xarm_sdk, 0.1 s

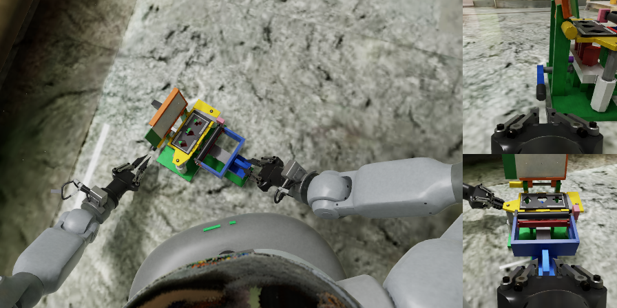R 343 -89 164, 49 51 -71, 72 -70 0, 22. L 451 187 41, 63 -61 -48, -69 -72 0, 11. Camera 115 -5 1261, 24 -5 -97, -20 -98 0
right.set_servo_cartesian([343.4, -89.2, 163.9, -179.9, -45.1, 45.9])
right.set_gripper_position(191)
left.set_servo_cartesian([450.7, 186.7, 40.9, 179.7, -61.4, -43.4])
left.set_gripper_position(94)

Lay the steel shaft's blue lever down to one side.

right.set_servo_cartesian([360.6, -92.9, 195.0, -180.3, -43.3, 50.2])
right.set_gripper_position(196)
left.set_servo_cartesian([450.8, 186.8, 40.8, 179.5, -61.4, -43.2])
left.set_gripper_position(91)
